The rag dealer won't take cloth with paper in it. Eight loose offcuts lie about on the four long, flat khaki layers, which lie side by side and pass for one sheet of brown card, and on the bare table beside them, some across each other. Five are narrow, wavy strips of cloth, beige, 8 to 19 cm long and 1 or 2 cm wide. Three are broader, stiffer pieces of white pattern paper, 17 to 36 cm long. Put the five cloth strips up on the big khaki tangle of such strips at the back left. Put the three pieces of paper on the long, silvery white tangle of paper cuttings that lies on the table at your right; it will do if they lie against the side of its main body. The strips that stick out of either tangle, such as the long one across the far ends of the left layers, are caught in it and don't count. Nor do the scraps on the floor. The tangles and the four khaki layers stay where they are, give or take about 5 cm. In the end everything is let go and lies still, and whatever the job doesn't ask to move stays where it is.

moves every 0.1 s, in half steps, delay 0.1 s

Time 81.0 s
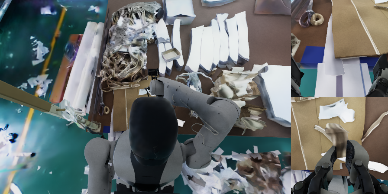C571 R510731345492592537600506507016e567633278 L434774272502517598600500498121e445694173

R463502562514494500490
R462504560514494500490
R464504560512494500490
R465504562512494500490
R465504562514494500490
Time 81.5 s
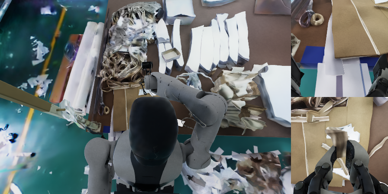C571 R500731363489587549599506513016e559638285 L434774272502517598600500498121e445694173

R463506562514494502490
R463506562512494502490e477534536
R465504562512494500490
R462504560512494500490
R460506558514494500490
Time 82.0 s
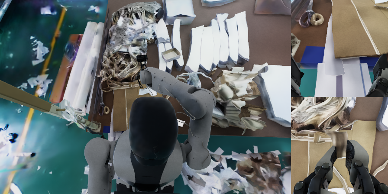C571 R491731379485580558598505519016e552645293 L434774272502517598600500498121e445694173

R462506560514494500490
R460506560512494500490e481548535
R462504560512494500490e483554537
R460508556511496504490
R460506558512494502490
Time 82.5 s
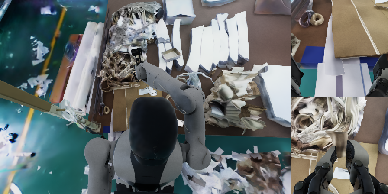C571 R483730394482572567597502524016e546656300 L434774272502517598600500498121e445694173

R460506560514494500490
R460506560514494500490
R461516554512494500490e471574524
R463526554512494500490e473586524
R471552535505498503490
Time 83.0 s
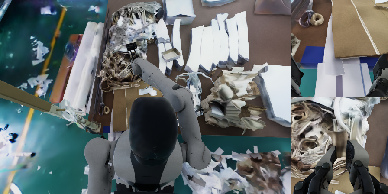C571 R475730409478564574596499529016e538668304 L434774272502517598600500498121e445694173

R480568517
R488548504
R494540501
R496540501
R495546497e505536507
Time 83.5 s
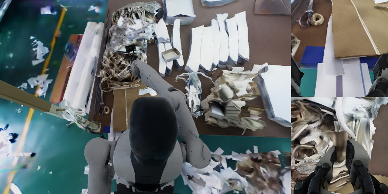C571 R471742414477562575596500529015e534683307 L434774272502517598600500498121e445694173

R495532497e507530507
R498528498
R502524500
R498520500
R498518500
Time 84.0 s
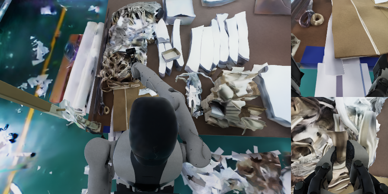C571 R471749414477562575596500529015e534688308 L434774272502517598600500498121e445694173

R498516498
R495516497
R496514499
R496514499e505518503
R496508499500498500522e507514503
